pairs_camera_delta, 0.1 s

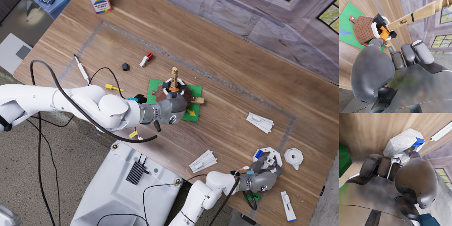R 416 200 895, 45 -46 77, -81 -58 13, 23, tips -35 -150 236, -34 -183 238, -13 -152 139, 9 -147 136, 26 -157 126. L 10 -43 779, 10 -52 85, 99 13 -3, 25, tips -35 141 237, -34 174 237, -12 143 142, 9 141 144, 23 151 131. Camera 956, 0 -23 -97

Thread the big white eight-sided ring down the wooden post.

R: position x=+0 y=+0 z=+0 rotation rx=+0.1 ry=+0.1 rz=+0.0 grip=-23 index index_x=+0 index_y=+0 index_z=+0 | L: position x=+0 y=+0 z=+0 rotation rx=+0.0 ry=+0.1 rz=+0.0 grip=+2 thumb thumb_x=+0 thumb_y=+1 thumb_z=+0 index index_x=+0 index_y=-1 index_z=+0
